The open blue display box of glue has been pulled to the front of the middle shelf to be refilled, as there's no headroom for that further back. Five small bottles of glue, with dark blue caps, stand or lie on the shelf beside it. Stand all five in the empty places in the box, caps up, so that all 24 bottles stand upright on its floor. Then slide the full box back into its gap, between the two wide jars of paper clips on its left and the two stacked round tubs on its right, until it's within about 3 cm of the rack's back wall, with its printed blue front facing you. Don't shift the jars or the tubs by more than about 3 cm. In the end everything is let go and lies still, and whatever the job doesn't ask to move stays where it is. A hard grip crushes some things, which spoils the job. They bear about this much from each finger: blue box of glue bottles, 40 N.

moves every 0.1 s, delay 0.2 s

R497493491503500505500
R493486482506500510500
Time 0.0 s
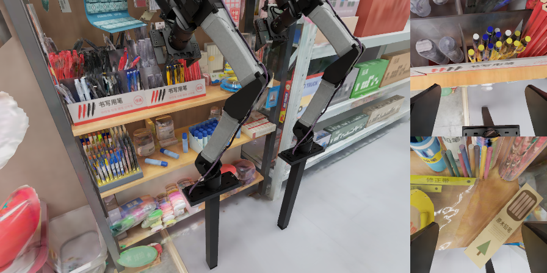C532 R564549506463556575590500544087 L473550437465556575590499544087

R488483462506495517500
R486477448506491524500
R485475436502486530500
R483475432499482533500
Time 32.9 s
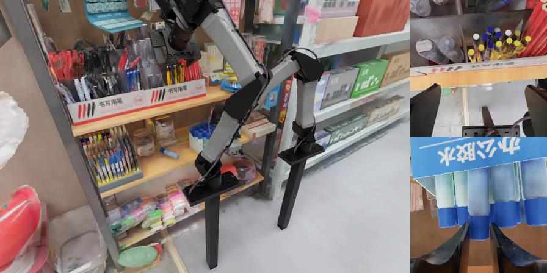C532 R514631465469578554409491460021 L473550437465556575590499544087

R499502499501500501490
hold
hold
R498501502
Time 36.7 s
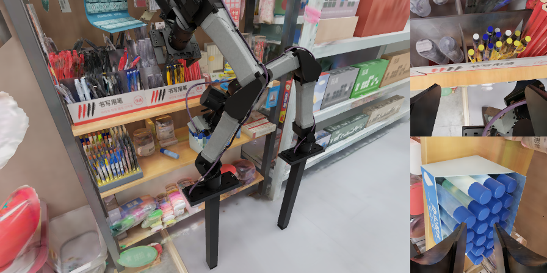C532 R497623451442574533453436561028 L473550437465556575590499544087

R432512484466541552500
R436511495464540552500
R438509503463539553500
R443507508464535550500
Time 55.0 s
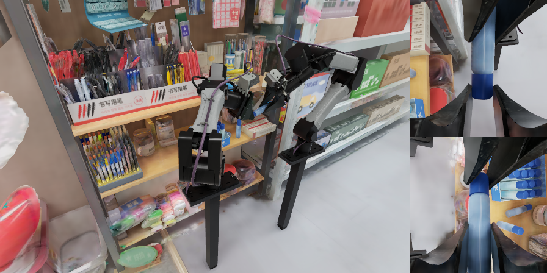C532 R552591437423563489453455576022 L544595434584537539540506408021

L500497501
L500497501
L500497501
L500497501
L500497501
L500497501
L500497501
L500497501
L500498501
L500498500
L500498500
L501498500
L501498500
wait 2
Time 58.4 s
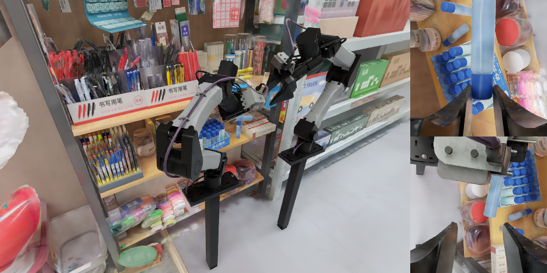C532 R553579433419557486458460582048 L525602442542569559513559421021

R502506502502499497500 L442526503497515570490
R502506502502499498500 L444525501494516571490
R503506501502499498500 L447519501492516570490
R503506501502499498500 L449515501491516569490
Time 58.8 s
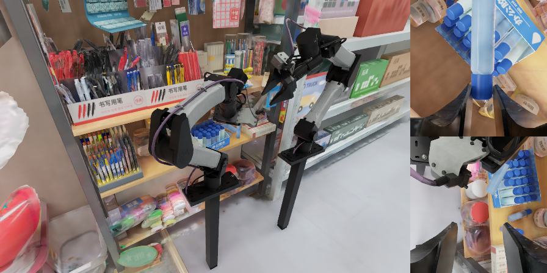C532 R553579433419557486458460582048 L513608445507580559467558426021

R502506501502499498500 L456513503491514562490
R502506502502500498500 L462512505491512555490
R502506502502499498500 L467511504491508542490
R502506502502499498500 L470511503492504531490
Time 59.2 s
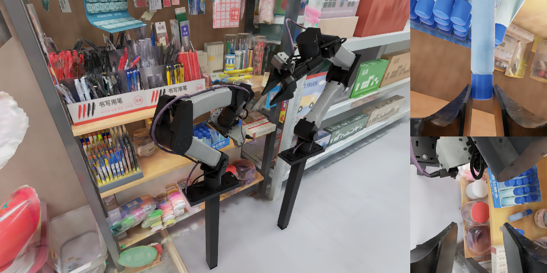C532 R553579433419557486458460581048 L504613447472578557433527431021

R502506502502499498500 L476509501493501521490
R502506501503499498500 L481509498493499515490
R502506501503499498500 L489506497495500509490
R502506502502499498500 L493504495496500506490
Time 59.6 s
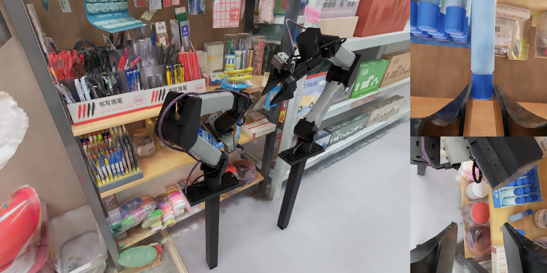C532 R553579433419557486458460581048 L499616449459573555427510432021

R502506503502500498500 L493503494496500506490
R502506502502500498500 L493504494495500507490
R502506502502500498500 L492504494495500507490
R502506502502500498500 L491504494495500507490
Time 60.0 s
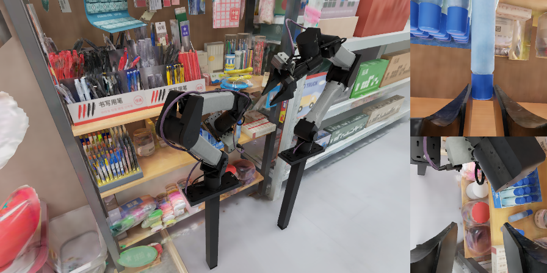C532 R553579433419557486457460581048 L499616449459573554427509432021

R502506502502500498500 L491503493495500507490
R502506502502500498500 L492503494495500507490
R502506502502500498500 L492503494495500507490
R502506502502500498500 L491503494495500507490
R502505502502500498500 L491503494495500507490
R502504502 L492503494496500507490
R502503501 L492503494496500507490
R502503501 L492503494496500507490
R502503502 L491503494496499507490
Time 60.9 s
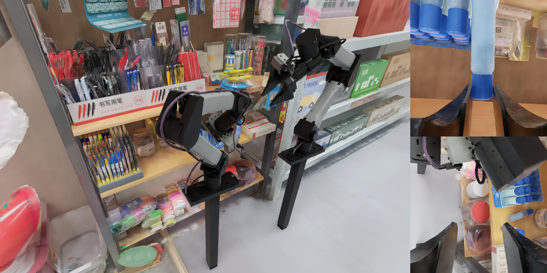C532 R553580433420558486457460581048 L499617449459573554427509432021

R502503503 L491503494496499507490
R502503502 L490503494496499507490
R502503502 L490503494496499507490
R502503502 L491503494496500507490
R502503503 L492503494496500507490
R502503502 L491503494495500507490
R502503503 L491508499494502507490
R502503502 L492512504492505506490
R502503503 L489518506492504507490
R502503502 L488523506492504507490
R502503503 L489530500493502508490
R502503502 L491534496494501507490
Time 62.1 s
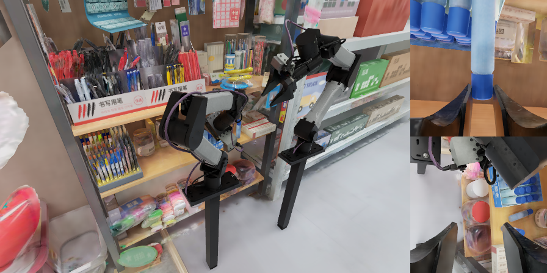C532 R553580433420558486457460581048 L498618452460574554427510433021

R502503502 L492536494495501507490
R502503502 L492534493495500507490
R502503503 L493530494496501506490
R502503503 L493528493496501506490
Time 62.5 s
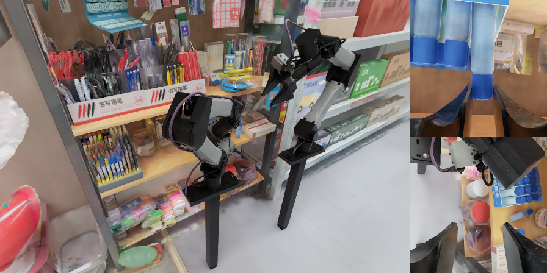C532 R553580433420558486457460581048 L497626453460574553427509433021

R502503502 L492523492496501505490
R502503502 L492519491495501506490
R502503502 L493509493495500506490
R502503503 L494504494495500507490
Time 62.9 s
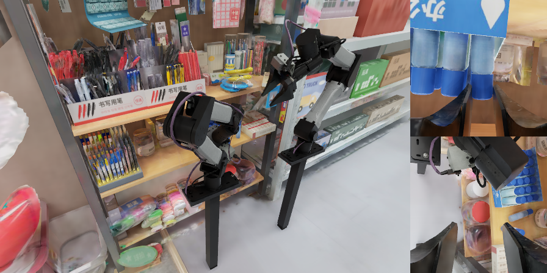C532 R553580433420558486457460581048 L497632453460574554427510433021

R502503503 L494504494494500507490
R502503503 L493504494494500507490
R502503502 L493504493495500507490
R502503502 L492504493495500506490
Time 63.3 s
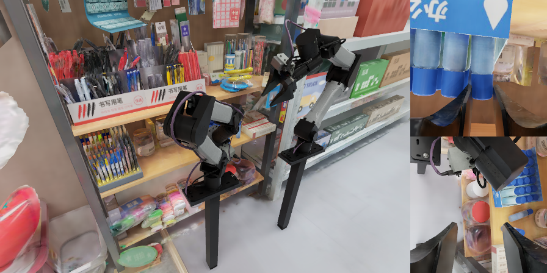C532 R553580433420558486457460581048 L497632453460574554427510433021

R502503502 L492504493495500506490
R502502503 L492504493495500506490
R502502503 L493504493495500506490
R502502503 L493504493495500506490
R502502502 L493504493495500506490
R502502502 L493504493495500506490
R502502502 L493504493495500506490
R502502503 L492504493495500506490
R502502503 L492504493495500506490
R501502502 L493504493495500506514
R501502502 L493504493495500506508
R501502502 L493504493495500506505
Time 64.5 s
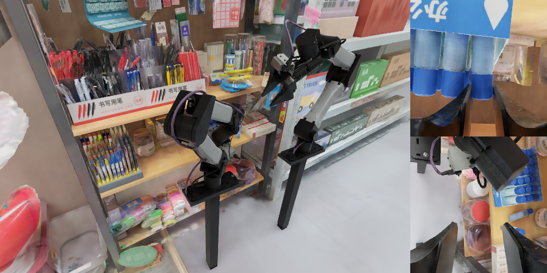C532 R554580433420558486457460581048 L497632453460574554427510433021

R501502502 L492504493495500506500
R501502502 L493504493495500506500
R501502502 L493504493495500506500
R501502501 L493504493495500506500
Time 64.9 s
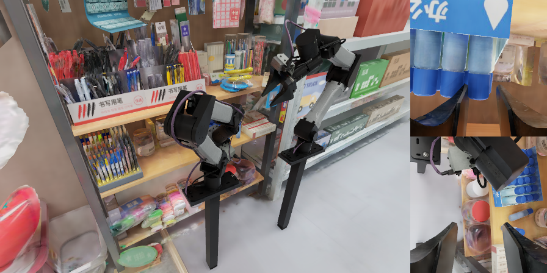C532 R554580433420558486457460581048 L497632453460574554427510433028

R501502501 L491495488496499506500
R501502501 L489486484496497507500
R501502502 L491477483497497507500
R501502501 L491472484497497507500
R501502501 L496460485500499505500
R501502501 L500449485503502503500
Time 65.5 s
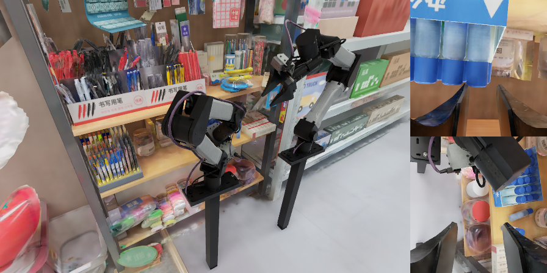C532 R554580433420558486457460581048 L498628452460574554426508433028

R501502502 L509435489510507497500
R501502502 L512429491514510493500
R501501501 L510433493517509490500
L508438495518506488500
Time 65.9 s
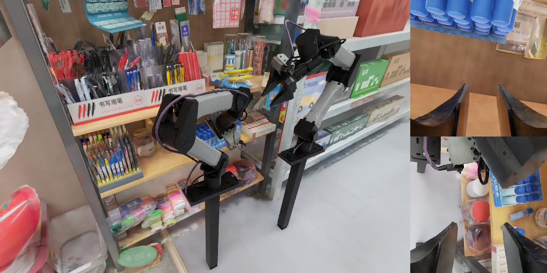C532 R554580433420558486457460581048 L504609452469570565422521441028

L506435499522502483500
L507428503527500478500
L504416503532497470500
L503406503535495463500
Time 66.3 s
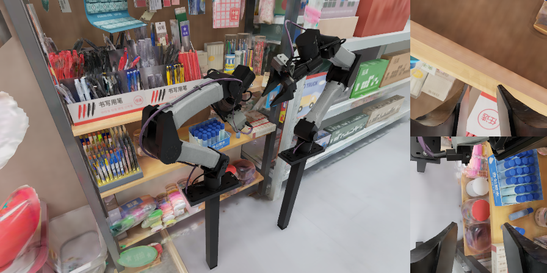C532 R554580433420558486457460581048 L509587451489557581424548456028

L499399500536494457500
L496395498536494452500
L495401497533495453500
L497407497530497454500
